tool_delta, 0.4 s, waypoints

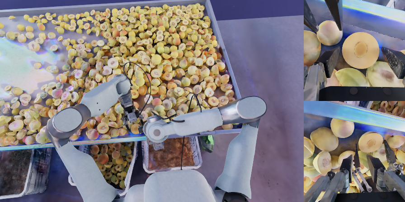R -58 977 308, -26 90 35, -93 -13 -35, 28. L -102 1032 312, 21 82 -53, -93 0 -37, 74. Camera 1461, -1 90 43, 100 1 0

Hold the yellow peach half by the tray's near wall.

R501519518506501493499 L501500501500500500488
